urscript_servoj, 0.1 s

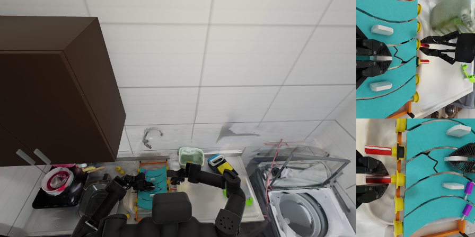R joints -68 -33 94 -95 -27 38 32, 440 -8 42, 9 41 -91, 99 7 13, 17. L joints -6 44 -20 -105 2 18 -66, 377 143 82, 6 -71 -70, -100 -8 0, 8. Camera -107 -14 1352, 70 -3 -72, -1 -100 3
servoj([-1.1877, -0.5794, 1.6456, -1.6577, -0.4688, 0.6685, 0.5582]) # right
rq_move(213) # right
servoj([-0.1020, 0.7754, -0.3506, -1.8332, 0.0280, 0.3140, -1.1515]) # left
rq_move(235) # left

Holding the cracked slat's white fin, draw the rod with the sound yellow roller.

servoj([-1.1918, -0.5874, 1.6448, -1.6678, -0.4705, 0.6714, 0.5603]) # right
rq_move(255) # right
rq_move(255) # left
